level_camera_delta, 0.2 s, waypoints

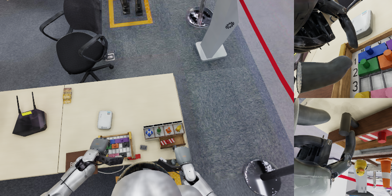R 149 1273 292, -9 97 21, -38 -23 90, 30, tips -50 146 34, -13 179 84, -19 120 31, -40 123 35, -59 115 34. L -246 1221 306, -4 100 6, -20 5 -98, 19, tips 44 -120 83, 40 -147 118, 16 -111 61, -1 -116 67, -23 -112 66. Camera 1305, -1 89 46, 100 2 0

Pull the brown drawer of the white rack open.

R501500494500500500503t501500500 L500500500500500500505t500500499i500501500m500500500
